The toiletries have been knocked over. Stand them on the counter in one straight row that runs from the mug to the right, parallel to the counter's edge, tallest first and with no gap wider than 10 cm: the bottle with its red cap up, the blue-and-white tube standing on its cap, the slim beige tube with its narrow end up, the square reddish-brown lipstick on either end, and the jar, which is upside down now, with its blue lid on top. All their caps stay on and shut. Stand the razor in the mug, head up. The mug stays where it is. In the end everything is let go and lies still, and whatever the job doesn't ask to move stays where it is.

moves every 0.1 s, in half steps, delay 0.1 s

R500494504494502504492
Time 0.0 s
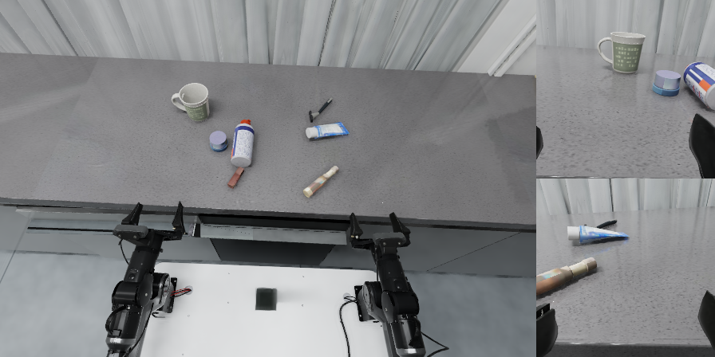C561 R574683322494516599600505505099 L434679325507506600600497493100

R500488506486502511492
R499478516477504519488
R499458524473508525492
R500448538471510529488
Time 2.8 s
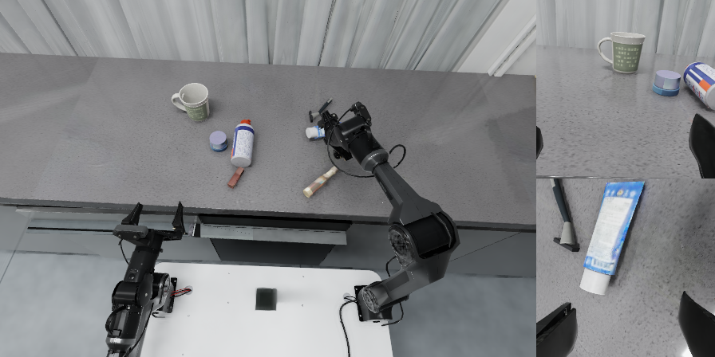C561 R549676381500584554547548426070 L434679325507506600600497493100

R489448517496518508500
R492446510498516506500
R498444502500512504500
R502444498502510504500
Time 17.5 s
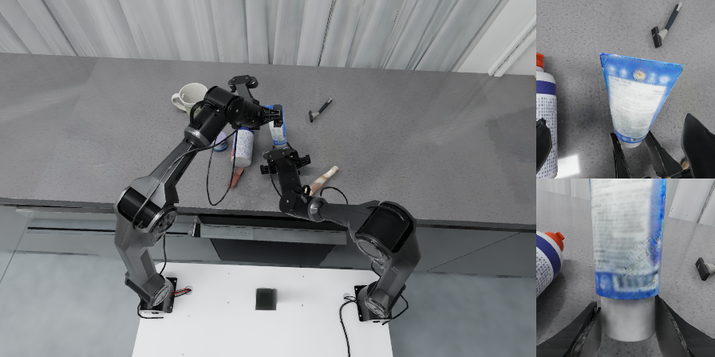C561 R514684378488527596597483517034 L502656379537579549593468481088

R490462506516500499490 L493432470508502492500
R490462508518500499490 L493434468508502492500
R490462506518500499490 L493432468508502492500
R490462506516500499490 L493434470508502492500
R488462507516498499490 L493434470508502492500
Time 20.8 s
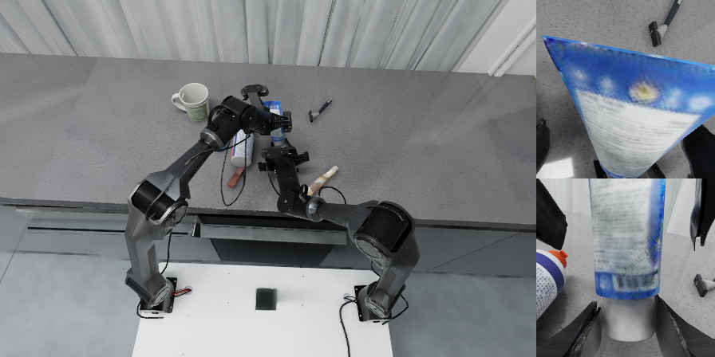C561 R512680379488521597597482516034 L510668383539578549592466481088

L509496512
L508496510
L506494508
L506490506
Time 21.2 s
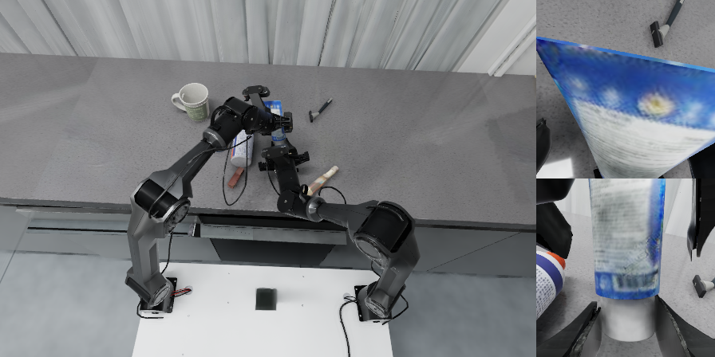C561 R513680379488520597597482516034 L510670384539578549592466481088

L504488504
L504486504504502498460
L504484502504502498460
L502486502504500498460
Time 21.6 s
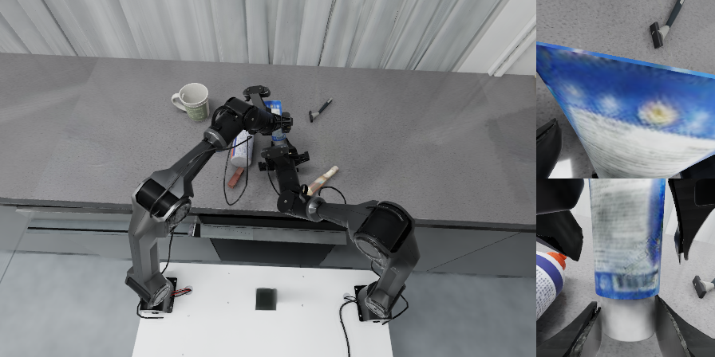C561 R512679379488520597597482516034 L511670385540578549592465481064

L500488500504500498460
L496490502504500500460
L496488502504500500460
L496490502504500498460
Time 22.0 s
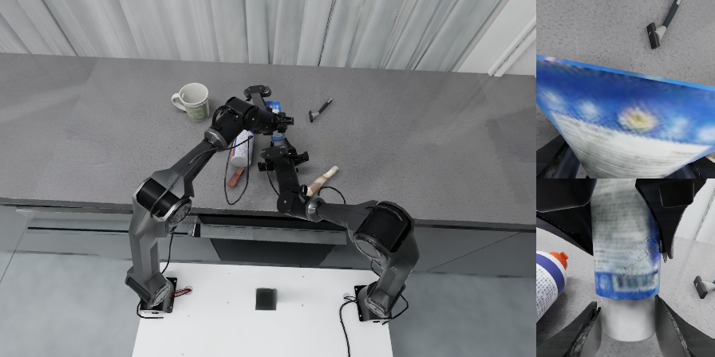C561 R512680379488520597597482516034 L512670385540577549592465480044

L496488502504500498460
L496488502
L496490502
L496490502
L496488502
L496490502
L496488502
L496488502
L496490502
L496490502
L496490502
L496490502
L496488502
L496490502
L498490502
L498490500
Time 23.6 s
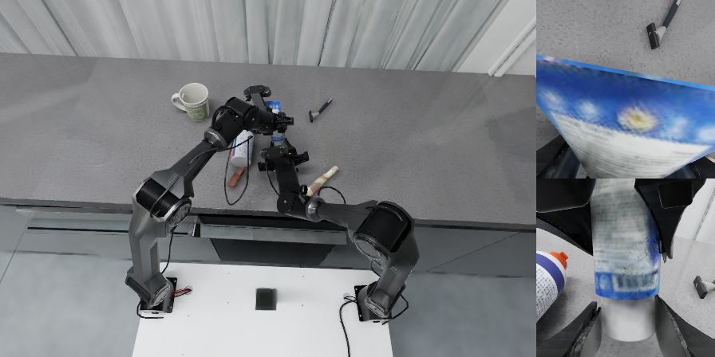C561 R512680379488520597597481516034 L511670385540577549591465480044

L498490500
L496490502
L496490502
L498490502
L498490500
L498490500
L498490502
L496490502
L498490502
L498490502
L496490502
L498490502
L498490502
L498490500
L496490502
L498490502
R500502500498500500528 L498486502
R500506498498498500528 L498484502
R500508498498498498522 L498482502504500498490
R500516498496498496500 L500480504506500498490
R500518498494498494500 L500478504506500496490
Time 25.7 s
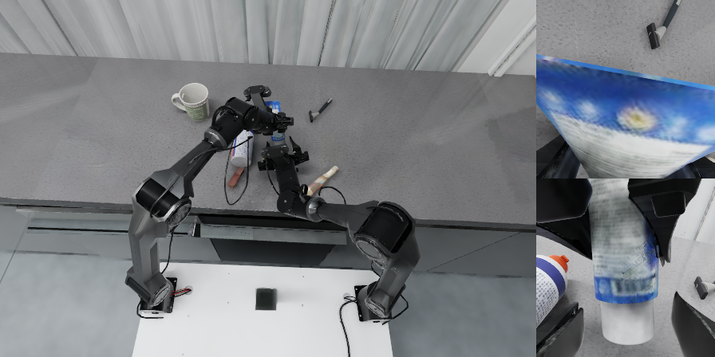C561 R512679379487520597597483516060 L511670385540577549591465480044

R500522498494498494500 L500474504506500496490
R503518474494498494500 L498474506508500498490
R506514450496500494500 L498476508510502498490
R515514425496500492500 L498476508510502500490
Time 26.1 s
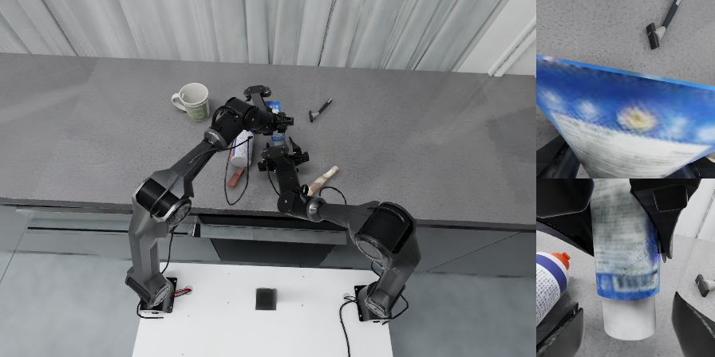C561 R512679378487521597597484517060 L512670385541577549591465480044

R520514415496498492500 L496476510510502500490
R524514417496498492500 L496476508508502502490
R548514446492496494500 L493476518510498502490
R571516471488494497500 L489476528512494503490
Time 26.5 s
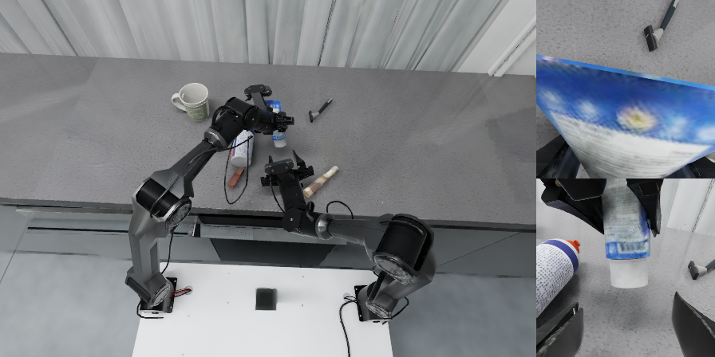C561 R515678365485522596597485518060 L512669386541576550591465478044

R585520486486492499500 L486478535512492503490
R586524494484492501500 L480478551516490509490
R582526496484490501500 L475474565521488513490
R580528498482490501500 L467472576525486517490
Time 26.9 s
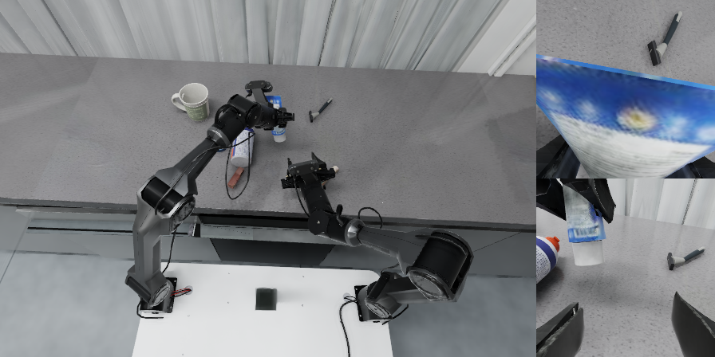C561 R529675362482525595597491521060 L511668391537575555593469479044

R580526496480494501500 L463472578525486519490
R580524494478498501500 L461470578527486519490
R580524494476500501500 L461466576527486519490
R580518489474502501500 L457468576529484519490
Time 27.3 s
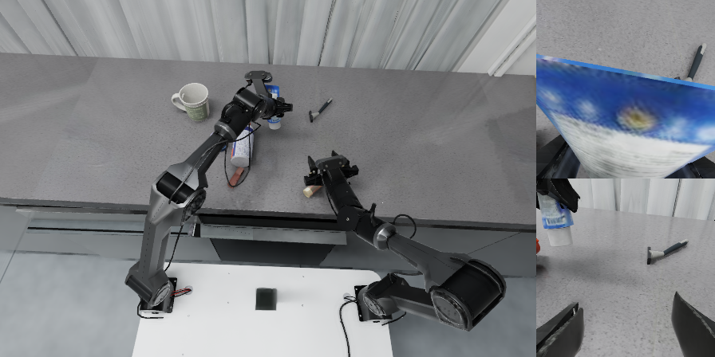C561 R543672362478529593597497523060 L508669403527572565596481482044

R577514481472504503500 L455468578531482521490
R565512479472506503500 L457468572529484519490
R563504479472510505500 L459466564529486517490
R565496479472512505500 L458464556527486515490
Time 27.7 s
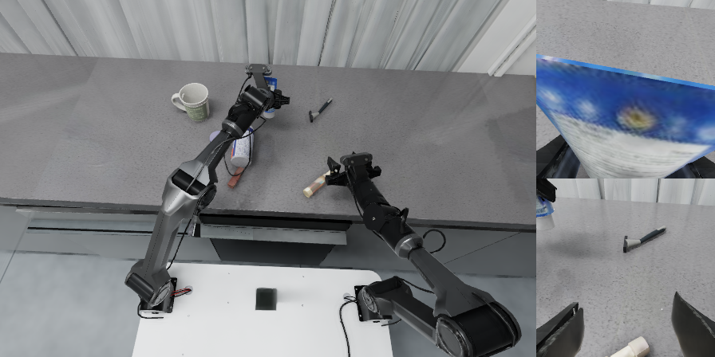C561 R555669359479537591598502521060 L505670415516566573599492486044

R563496479474512505500 L462460550527486513490
R563496475472514503500 L470458535524490509490
R561494473470516503500 L473460523520492505490
R559494473470516503500 L479458517518496503490
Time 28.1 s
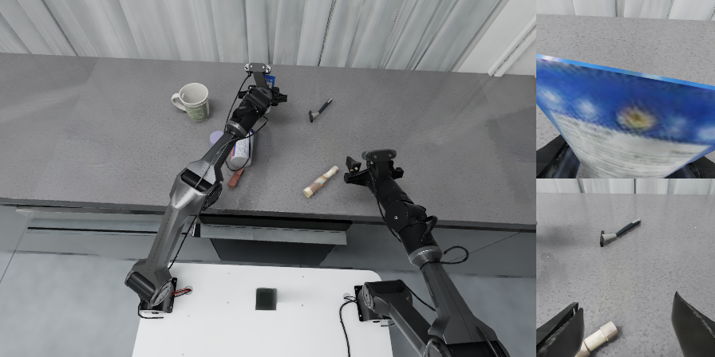C561 R567663354486545588599504514060 L502673421509562578600498490044

R539506484476512505500 L481454513518496501490
R530512489478512505500 L482454509516496503490
R526512491478512503500 L482452507516496503490
R526510493478512503500 L482448505516498501490
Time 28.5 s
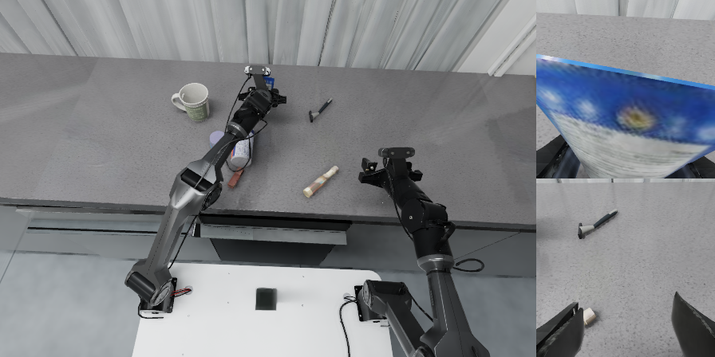C561 R574658350493552585600503506060 L502676423508561579600498491044

R522512495480510503500 L482450505514498501490
R516516499482510505500 L484444505514498501490
R512518501484508505500 L482438503516498501490
R510520504484508505500 L482438503516498501490
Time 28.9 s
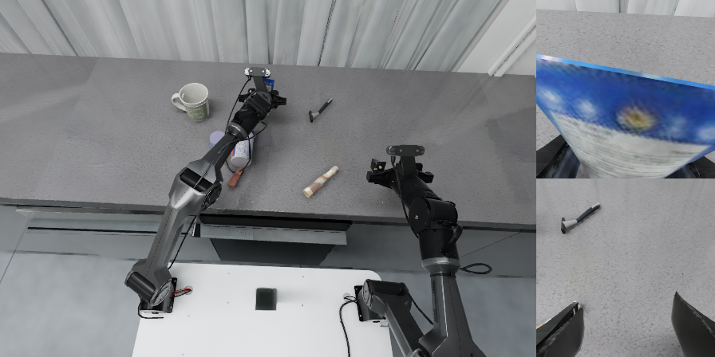C561 R579655347500556583600500499060 L502677423508561579600498491044

R506520504484506505500 L482438505516498503490
R502522508486504507500 L482438505516498503490
R500522508486502507500 L482436505514498503490
R500522508486502507500 L482436505514498503490
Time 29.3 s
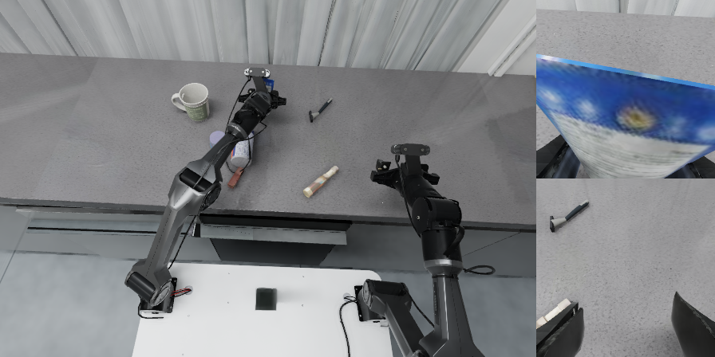C561 R581654345504558581600499495060 L502677423508561579600498491044

R500524510486502507500 L482438505514498503490
R499526512488502507500 L482446503512498503490
R497528514488500507500 L482448503512498503490
R495528514490500506500 L482448503512498503490
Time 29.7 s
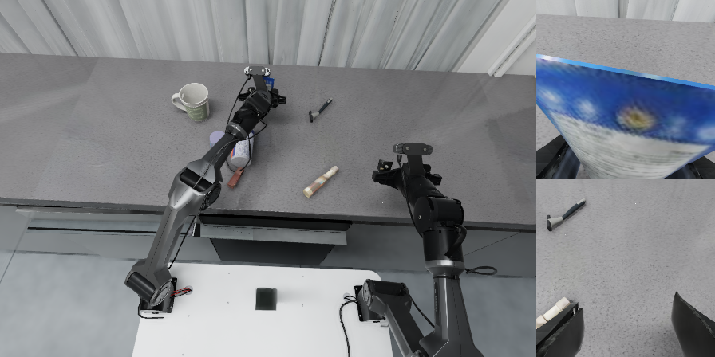C561 R582653344506559581600499494060 L502676423508560580600498491044

R493528514488498507500 L482448503512498503490
R493530516488498507500 L482448503512498503490
R493530516488498507500 L482448503512498503490
R493530516490498506500 L482452503512498503490
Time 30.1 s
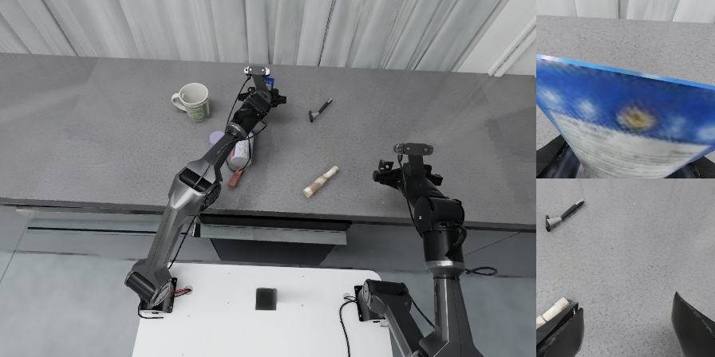C561 R582653344506559581600499493060 L502675423508559580600498491044

R493530516490498506500 L486462503510498502490
R493530516488498507500 L492480500
R493530516488498507500 L498494502
R493532516488498507500
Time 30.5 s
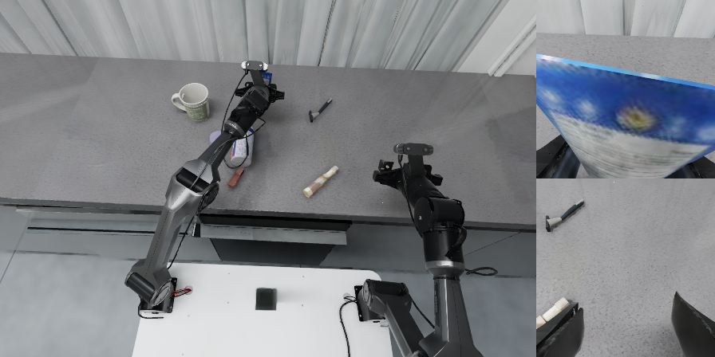C561 R582653344506559581600499493060 L500670423507556583600500492044

R493530518488498507500 L500496502
R493530518488498507500 L500496502
R493530516490498506500 L500496502
R493532516488498507500 L500496502
R493532516488498507500 L500496502
R493532516488498507500 L500496502
R493532516488498507500 L500496502
R493532516488498507500 L500496502
R493532518488498507500
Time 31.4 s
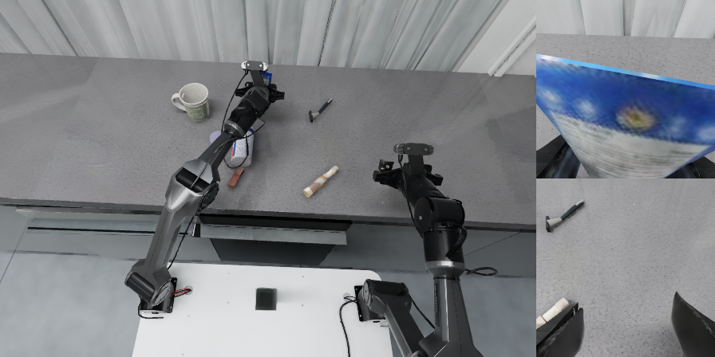C561 R582653344506559581600499493060 L500670423507556583600500492044

R493530516490498506500
R495522512492498504500
R494518508494498504500
R494518508494498504500
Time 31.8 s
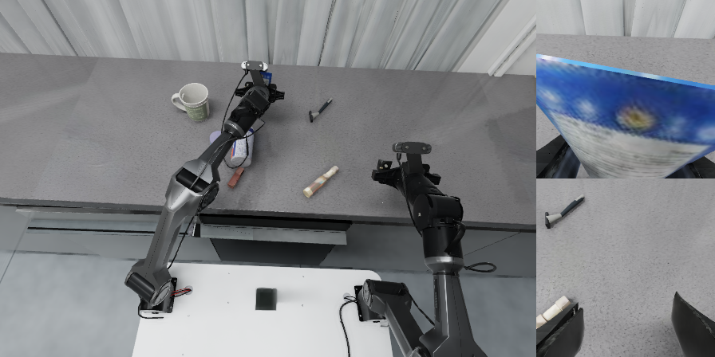C561 R582654345505561579600500493060 L500670423507555583600500492044

R494518508494498504500
R496518508494498502500
R496518508494500502500
R498518508494500502500
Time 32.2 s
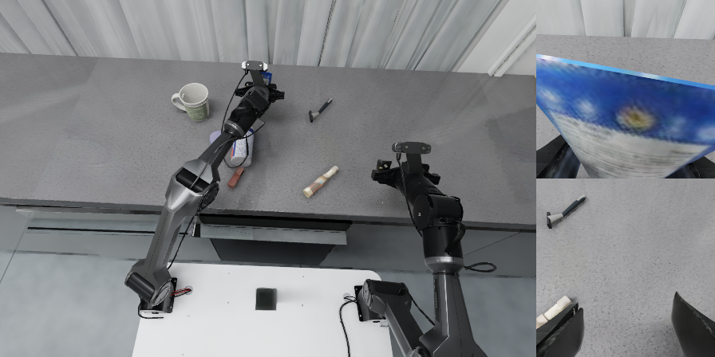C561 R582654345505561579600500494060 L500670423507555583600500492044

R496518508494500504500 L504516502498500500490
R494518508494500504500 L508536502494502500490
R492518510494500504500 L510552504494502500490
R494518510494500506500 L508568504492500500490
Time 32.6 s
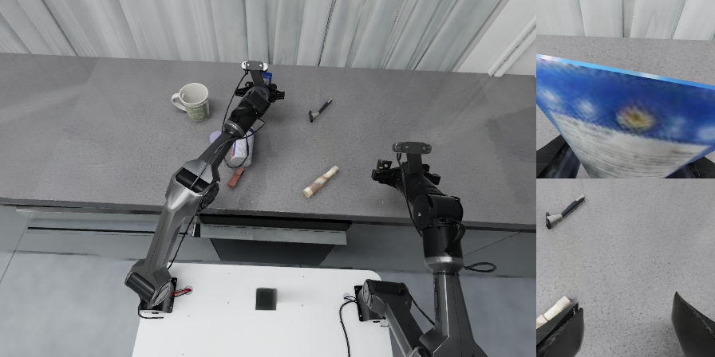C561 R582654345505561579600501493060 L500671424507555583600499492044

R494518510494500504500 L506570502492500500490
R492518510494498504500 L504562502494500500490
R492518510494500506500 L502552502
R492516510494500506500 L500542500
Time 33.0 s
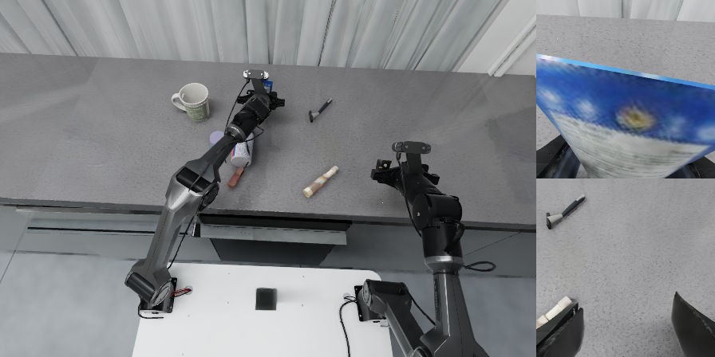C561 R581655345505561579600502493060 L501680424508557582600499491044

R492516510494500506500 L498536498494498502490
R492516510494500504500 L496534496492498502490
R492516510494500504500 L494534494490496502490
R492516508494500504500 L494542492488496505490
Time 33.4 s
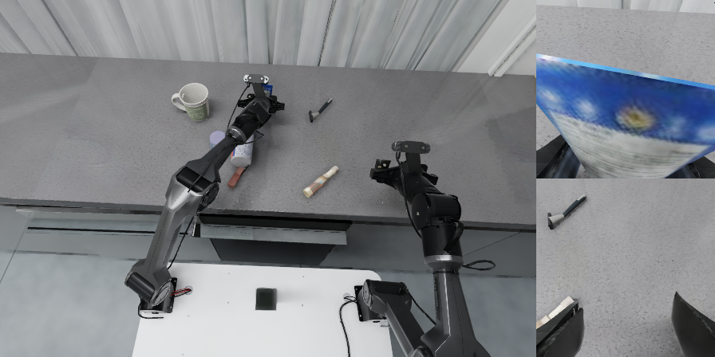C561 R581655345504561579600504492060 L501683424508558581600499491044

R494514508494500504500 L494542492488496505490
R494514510494500504500 L492540492488496505490
R494516510494500504500 L494536492488496503490
R492516508494500504500 L494534492490496502490
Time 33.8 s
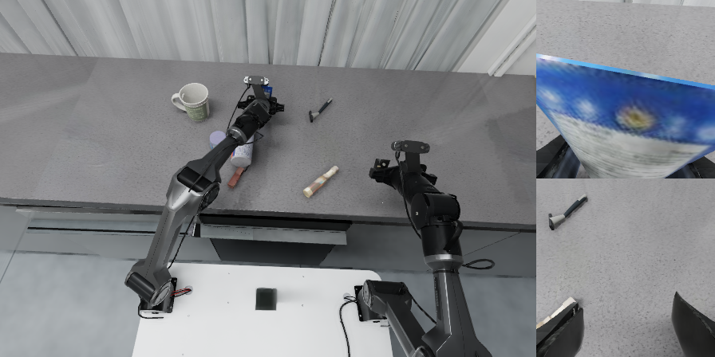C561 R580655346504561579599505491060 L501685424507559580600499492044

R492514508494500504500 L494536490488496503534
R494514508494500504500 L494538490488496503534
R494516508494500504500 L494530492490498502528
R494516508494500504500 L496520494494498502508
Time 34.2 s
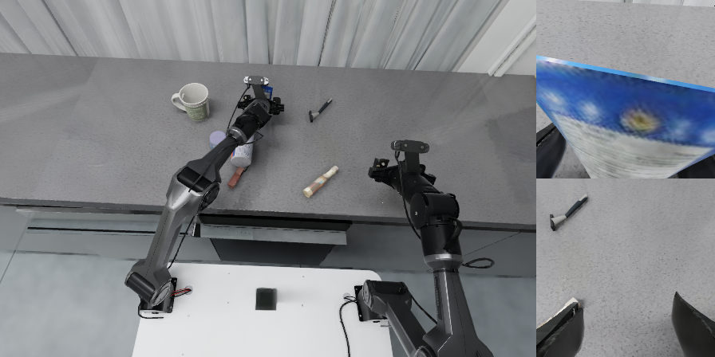C561 R580655346504561579599506491060 L501685424507559580600499492072

R485518513494494500509 L498514496
R475520517492488494509 L498508496496500500500
R451526524490488498514 L497496482
R433528531488490505510 L495488468
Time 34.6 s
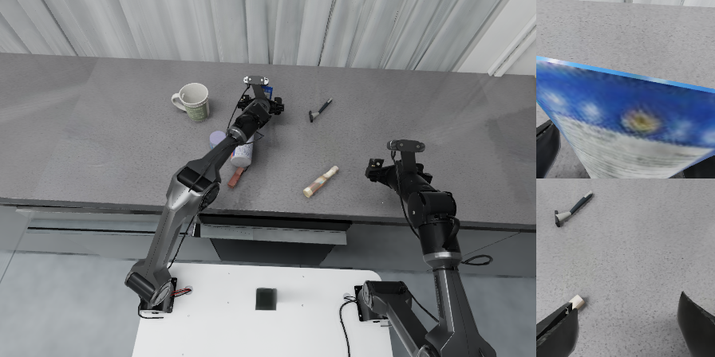C561 R577656347501563578600505494070 L500685424507559581600499492076

R425528533488494511505 L494484462494498502500
R423528533488496511510 L488476450494498504500
R421530531490496510510 L487474435492498506500
R421530529490498510505 L483474425490498506500
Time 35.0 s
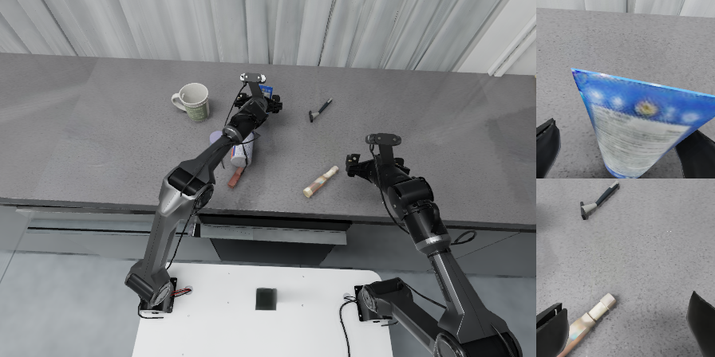C561 R565659351495566575599510498084 L498677419507558581600498492076

R421528529490498508510 L463488430486498505500
R419524530492500506509 L443506436484498505500
R419524528494500506500 L429520441482498505500
R449520518 L450530462484498505500
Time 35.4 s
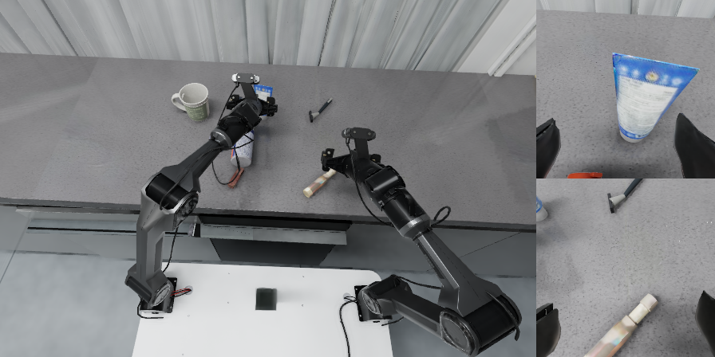C561 R551663356489568572599516499095 L493669407507559580600498492076

R451520516496500502500 L450530462484498505500
R443518519496500502500 L446534456482500505500
R429520521496500504500 L436534447482500503500
R451516514 L454536462484500503500
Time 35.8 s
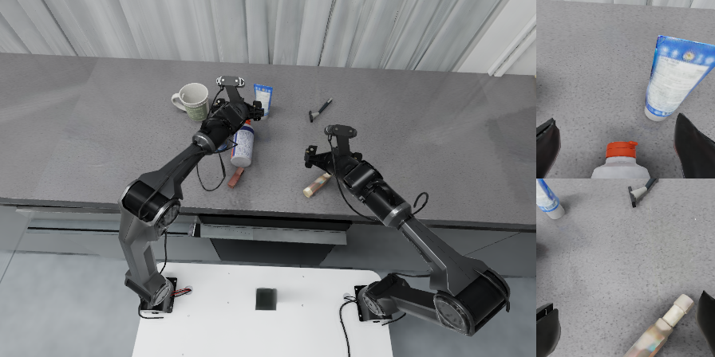C561 R540665358487569571598521498095 L483667401507562578600499492076

R451516514500502500500 L454536464484498503500
R443514515500502500500 L448538458484498503500
R431516519500502502500 L440540447482500501500
R454512512 L456542464484500501500
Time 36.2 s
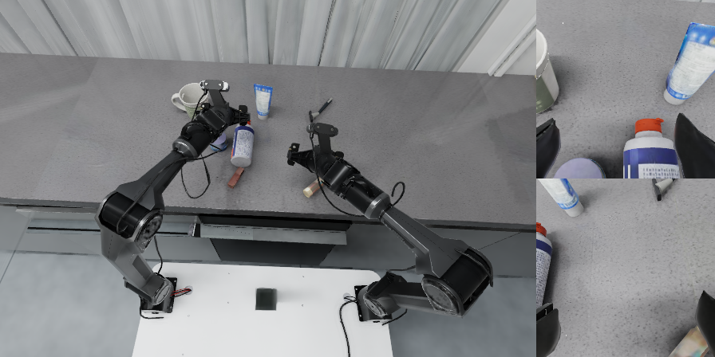C561 R529668361484569570597525497095 L474665394507563577600498493076

R456512512500502500500 L458540464486500501500
R447510514502504500500 L452540460486498501500
R435512517502504502500 L444540450484498501500
R456508510 L462542466484498501500
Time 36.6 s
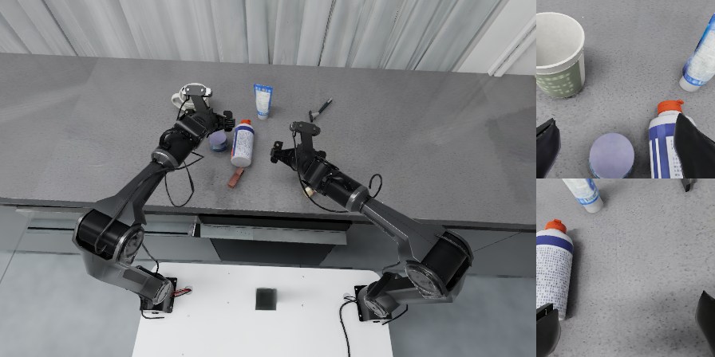C561 R518670364482569570596529496095 L464662386507564577600497494076

R460508510504504498500 L464542466486500501500
R452506512504504500500 L458542460486498501500
R441506517506506502500 L448538452486498501500
R462502512504504500500 L465540470486498499500
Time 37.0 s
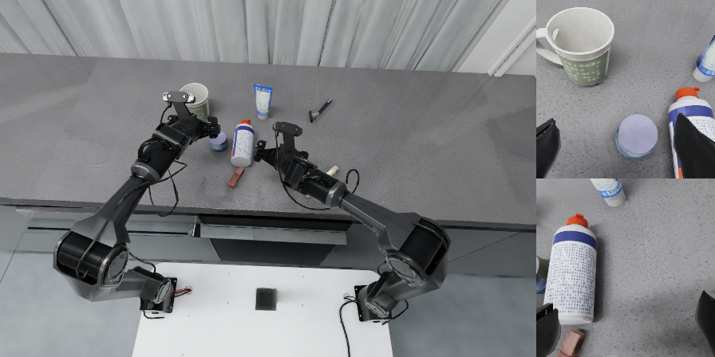C561 R507673366480568570594533495095 L455659379506563578600497495076

R472500509506504498500 L467542469486498499500
R472496509506504498500 L460544464484498499500
R466496511508506500500 L454540456486498499500
R480492507506504498500 L471544471484498499500
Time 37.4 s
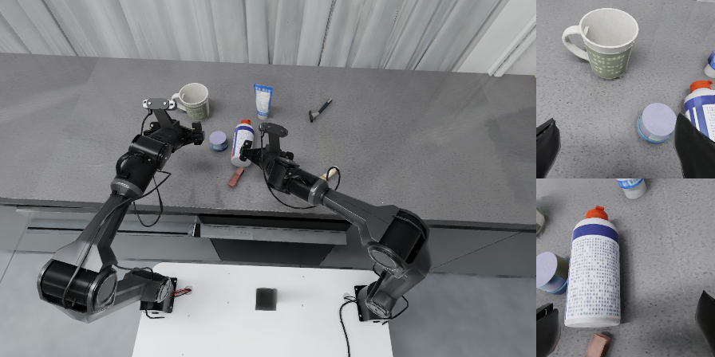C561 R498676368478567571593536495095 L446656371504561579600497497076

R490490506506504496500 L471546469484498499500
R494486506508504496500 L464548464484496499500
R492486508508506496500 L456546456484496499500
R500484506508506496500 L473550473482498497500
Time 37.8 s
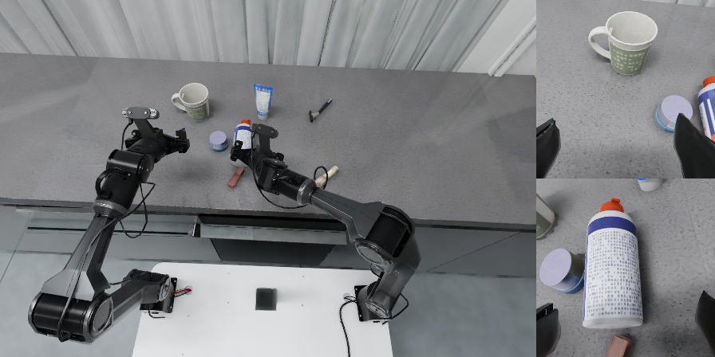C561 R492678369477566571592538494095 L438653363501558581600499499076

R506484504506504494500 L479550477482498497500
R512482503506504494500 L481552481482498497500
R514480503506504494500 L479552481482498495500
R516480503506506494500 L487552489482498495500
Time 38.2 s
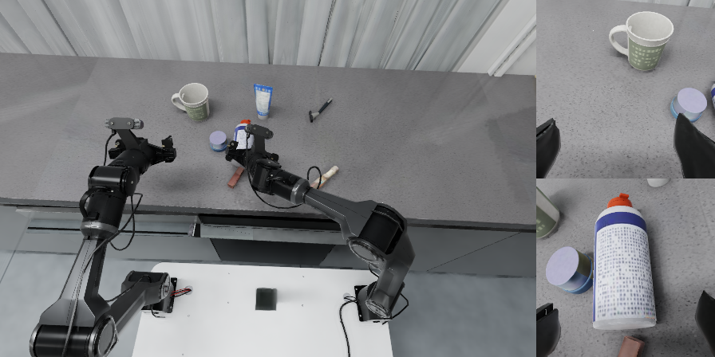C561 R489679369476566571592539494095 L431651356498556583600501502076

R518478501508504494500 L494552496482500493500
R520478501508504492500 L496554500482500493500
R522476501508504492500 L498554504480500493500
R524478501506504492500 L500554506480500491500
